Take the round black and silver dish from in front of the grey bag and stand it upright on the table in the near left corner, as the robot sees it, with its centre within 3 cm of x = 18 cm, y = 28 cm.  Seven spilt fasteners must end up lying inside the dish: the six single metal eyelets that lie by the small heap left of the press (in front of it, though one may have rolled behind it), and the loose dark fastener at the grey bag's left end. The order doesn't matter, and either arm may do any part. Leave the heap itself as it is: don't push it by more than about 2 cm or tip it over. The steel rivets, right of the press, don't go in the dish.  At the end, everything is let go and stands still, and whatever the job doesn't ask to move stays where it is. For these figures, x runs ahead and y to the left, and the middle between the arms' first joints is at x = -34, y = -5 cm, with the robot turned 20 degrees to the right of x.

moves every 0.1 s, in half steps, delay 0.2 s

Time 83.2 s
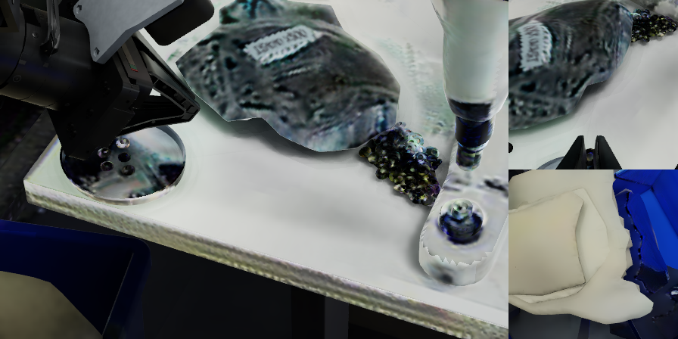C545 R593610289532588535573500432099 L483673436570565530534507406008

L464546506487498508500
L472542503489498507500
L480544500489498505500
L486544498486498504500
L489548495486498504500
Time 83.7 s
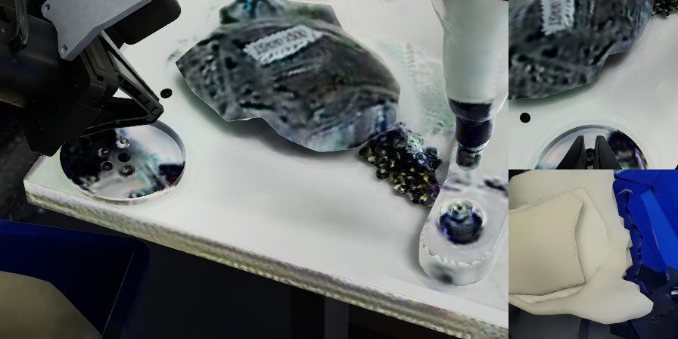C545 R593610289532588535573500432099 L478676438567568529535505407008

L489546495486498504500
L489544495486498504500
L489544495486498502500
L489542495488498501500
L490538497488498501500
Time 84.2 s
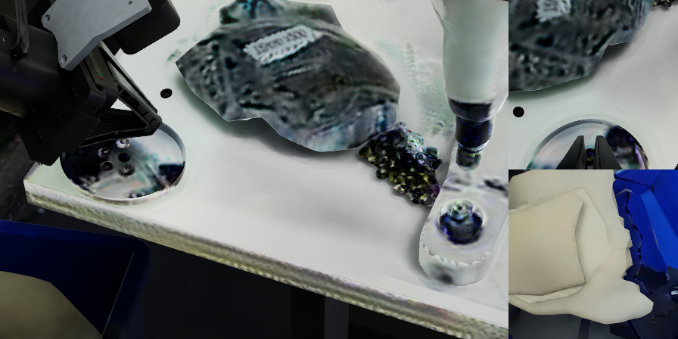C545 R593610289532588535573500432099 L477678438567569528535503406008

L490532497490498503500
L490530497490500503500
L490530499490500503500
L490530499490498503500
L490528497492498501500
L493518495494498501500
